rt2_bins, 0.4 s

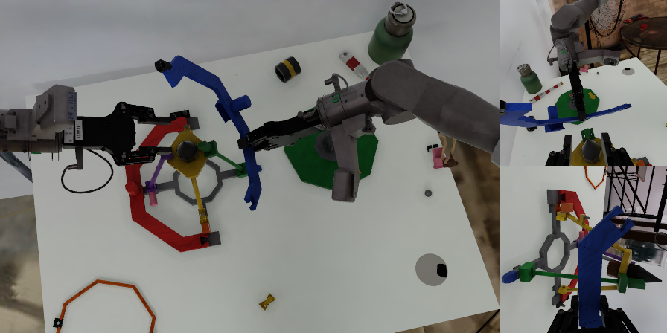R 456 -31 143, 4 87 -49, -4 49 87, 26. L 455 102 259, -10 -94 -33, -98 16 -14, 37. Camera 156 33 960, 31 -6 -95, -21 -98 0

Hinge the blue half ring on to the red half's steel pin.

0 116 119 109 59 146 88 255 97 151 101 172 119 93 118
